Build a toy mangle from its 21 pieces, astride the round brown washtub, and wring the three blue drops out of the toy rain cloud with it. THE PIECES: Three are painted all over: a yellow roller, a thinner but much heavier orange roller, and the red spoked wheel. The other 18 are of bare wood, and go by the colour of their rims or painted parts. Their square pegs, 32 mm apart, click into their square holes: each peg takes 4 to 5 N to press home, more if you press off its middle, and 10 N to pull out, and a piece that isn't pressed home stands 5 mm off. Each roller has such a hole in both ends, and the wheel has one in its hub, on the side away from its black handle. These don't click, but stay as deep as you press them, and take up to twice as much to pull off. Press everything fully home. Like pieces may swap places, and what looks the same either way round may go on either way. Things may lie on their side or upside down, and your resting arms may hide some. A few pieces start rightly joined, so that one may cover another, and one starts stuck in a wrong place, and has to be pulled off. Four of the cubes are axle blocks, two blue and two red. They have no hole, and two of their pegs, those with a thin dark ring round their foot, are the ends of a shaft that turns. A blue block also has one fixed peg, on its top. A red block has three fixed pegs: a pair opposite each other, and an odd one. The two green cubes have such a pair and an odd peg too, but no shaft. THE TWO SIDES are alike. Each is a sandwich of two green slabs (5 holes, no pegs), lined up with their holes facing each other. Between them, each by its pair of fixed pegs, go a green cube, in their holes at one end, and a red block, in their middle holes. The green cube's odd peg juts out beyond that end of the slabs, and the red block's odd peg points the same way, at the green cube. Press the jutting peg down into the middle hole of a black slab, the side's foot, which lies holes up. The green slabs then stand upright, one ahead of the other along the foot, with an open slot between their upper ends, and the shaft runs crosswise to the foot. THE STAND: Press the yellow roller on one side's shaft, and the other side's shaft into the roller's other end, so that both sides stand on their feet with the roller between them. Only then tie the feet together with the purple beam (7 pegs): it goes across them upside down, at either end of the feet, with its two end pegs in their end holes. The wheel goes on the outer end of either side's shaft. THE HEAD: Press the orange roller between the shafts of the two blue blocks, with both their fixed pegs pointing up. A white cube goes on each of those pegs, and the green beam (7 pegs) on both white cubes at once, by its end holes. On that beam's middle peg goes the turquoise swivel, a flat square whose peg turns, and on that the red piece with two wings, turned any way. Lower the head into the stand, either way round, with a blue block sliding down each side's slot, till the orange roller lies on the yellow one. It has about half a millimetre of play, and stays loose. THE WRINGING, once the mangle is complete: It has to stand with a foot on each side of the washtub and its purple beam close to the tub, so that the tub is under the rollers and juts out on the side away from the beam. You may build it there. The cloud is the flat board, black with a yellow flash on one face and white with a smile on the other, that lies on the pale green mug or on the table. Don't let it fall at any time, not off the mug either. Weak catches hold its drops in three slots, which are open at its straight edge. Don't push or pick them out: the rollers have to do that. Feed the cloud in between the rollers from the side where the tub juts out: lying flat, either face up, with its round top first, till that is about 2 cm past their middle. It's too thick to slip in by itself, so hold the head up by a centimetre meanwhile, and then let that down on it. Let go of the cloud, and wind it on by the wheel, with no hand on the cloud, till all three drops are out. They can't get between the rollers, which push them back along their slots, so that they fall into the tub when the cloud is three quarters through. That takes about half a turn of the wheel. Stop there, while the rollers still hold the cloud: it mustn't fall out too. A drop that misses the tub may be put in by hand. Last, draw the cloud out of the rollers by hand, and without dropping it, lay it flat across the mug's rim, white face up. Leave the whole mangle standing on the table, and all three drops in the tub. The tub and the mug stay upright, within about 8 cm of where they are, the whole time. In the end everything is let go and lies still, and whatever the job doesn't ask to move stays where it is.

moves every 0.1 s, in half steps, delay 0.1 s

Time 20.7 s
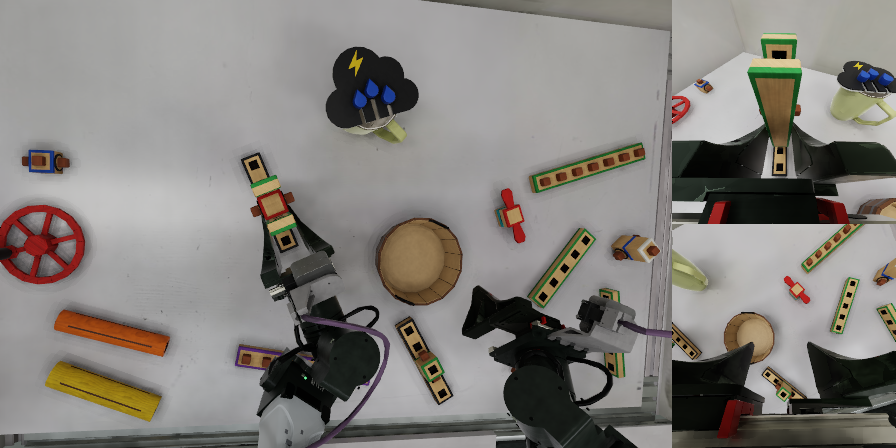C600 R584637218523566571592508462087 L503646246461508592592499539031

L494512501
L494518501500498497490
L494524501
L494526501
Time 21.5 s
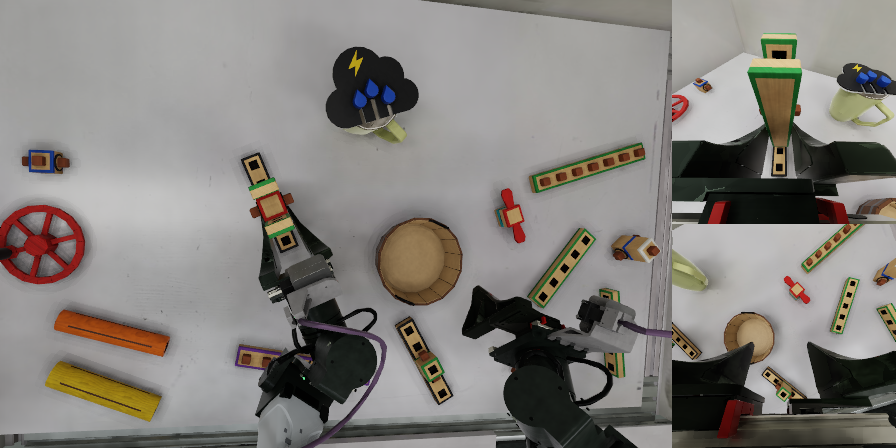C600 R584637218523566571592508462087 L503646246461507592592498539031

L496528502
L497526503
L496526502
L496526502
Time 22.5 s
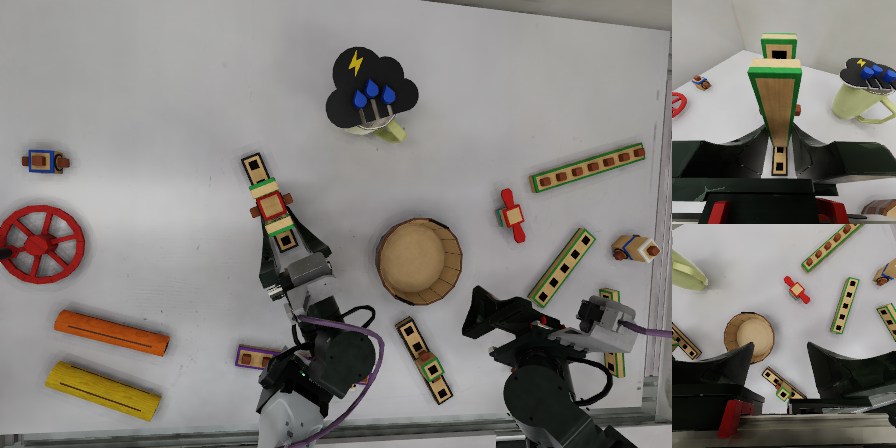C600 R584637218523566571592508462087 L503649246461507592592499539031

L496504502
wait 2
L500504503
L502508504
L502510504499500502490
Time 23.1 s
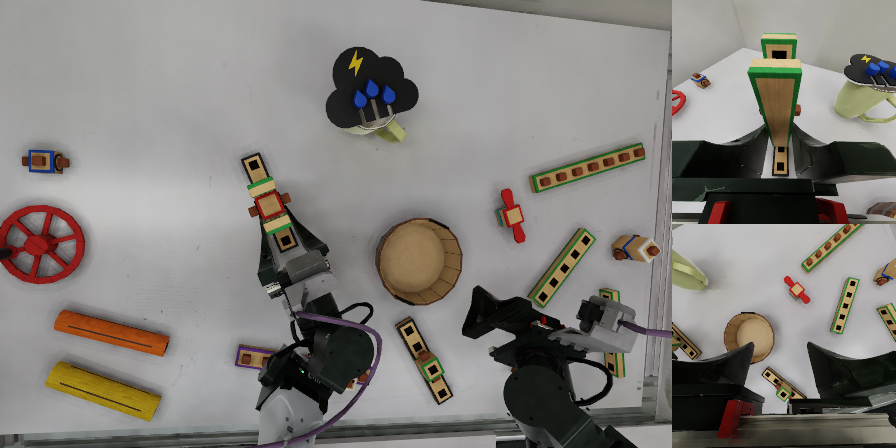C600 R584637218523566571592508462087 L503651246460508591592499540031

L502510504
L502506504
L502508504497500500490
L502508504
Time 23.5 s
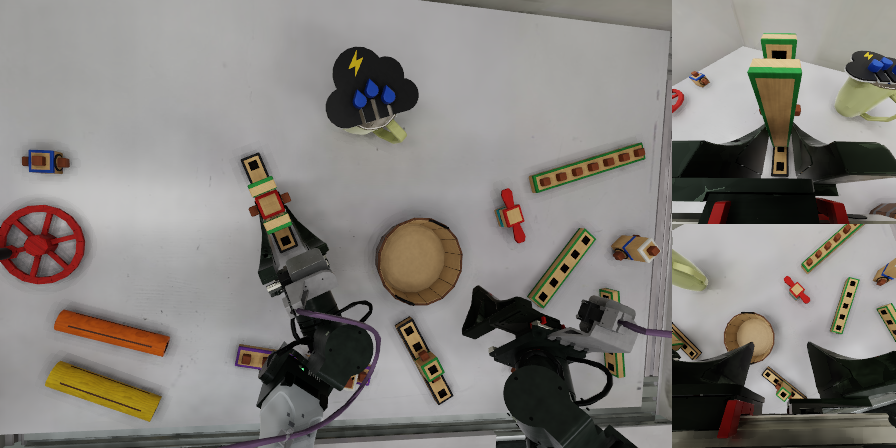C600 R584637218523566571592508462087 L503652246460508591592499540031

L502506504499500502490
L502512501495500503490
L502516501493500505490
L502514501493500505490
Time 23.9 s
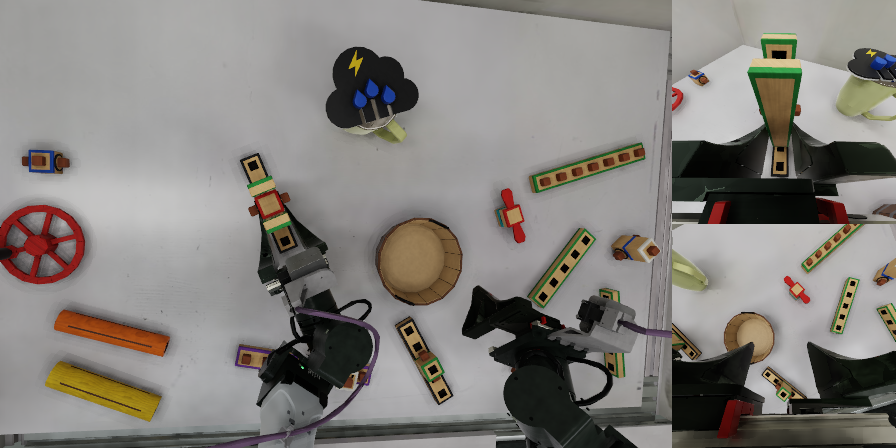C600 R584637218523566571592508462087 L502653246460509591592499540031

L501514498493500505490
L503514500493500505490
L502514501493500505490
L502514501493500505490
L502514501493500505490
L503514500493500505490
L503514500493500505490
L503512500493500505490
L502512501493500505490
L500512500493500505490
L503512500493500505490
L503512500493500505490
L503512500493500505490
L502512501493500505490
L500512500493500505490
L501512498493502505490
L501512498493502505490
L501512498493502505490
L498524496489502507490
L497536495485502511490
L493550486479502513490
L490564481473504517490
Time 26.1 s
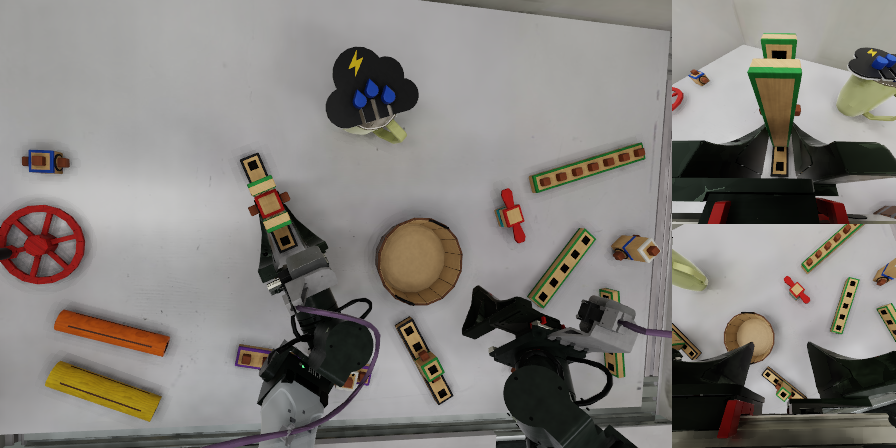C600 R584637218523566571592508462087 L502654246460509591591500541031

L486580470465506523490
L481598464456508529490
L479608459452508530490
L476616454449508533490
L476616454449508533490
L476614454451508532490
L481588466461506525490
L488560477472504518490
L490546484480502515490
L493530489487502510490
L497520495491502508490
L498512499493502505490
L498512499493502505490
L498512499493502505490
L498512499493502505490
L498512499493502505490
L498512499493502505490
L498512499493502505490
L498512499493502505490
L498512499493500505490
L497512497493500505490
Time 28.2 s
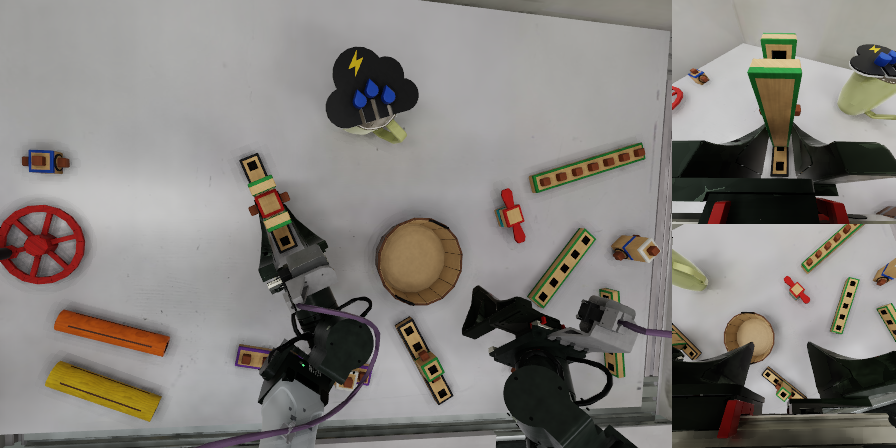C600 R584637218523566571592508462087 L502654246459510591591500541031

L497512497493500505490
L498512496495500503490
L498512496495500503490
L498512496495500503490
R507506498496500499495 L498512496495500503516
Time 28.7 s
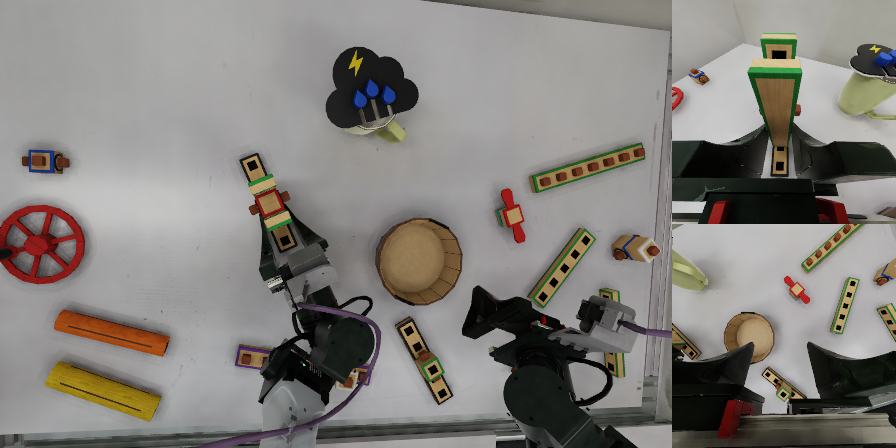C600 R584637218523566571592508462087 L503654247459510591591501541031

R514510499491500498495 L498512496495500503516
R532524493478500495500 L500506490497500503514
R548536485467498493500 L509484489505502497500
R564546475454498493500 L520462472511502493500
